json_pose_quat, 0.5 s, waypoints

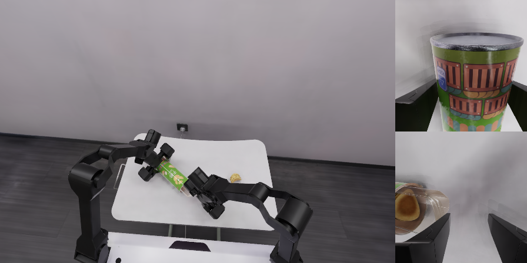R 236 -23 40, 21 26 -94, -60 -72 -34, 42. L 387 158 31, 22 -26 -94, 72 -61 34, 65. Camera -69 -21 890, 62 2 -78, 5 -100 1
{"right": {"position": [0.236, -0.023, 0.040], "rotation": [0.161, -0.927, 0.334, -0.058], "gripper": 0.042}, "left": {"position": [0.387, 0.158, 0.031], "rotation": [0.167, 0.896, 0.408, 0.046], "gripper": 0.065}}

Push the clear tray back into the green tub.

{"right": {"position": [0.252, -0.004, 0.040], "rotation": [0.161, -0.927, 0.335, -0.057], "gripper": 0.043}, "left": {"position": [0.387, 0.158, 0.032], "rotation": [0.169, 0.896, 0.410, 0.039], "gripper": 0.059}}
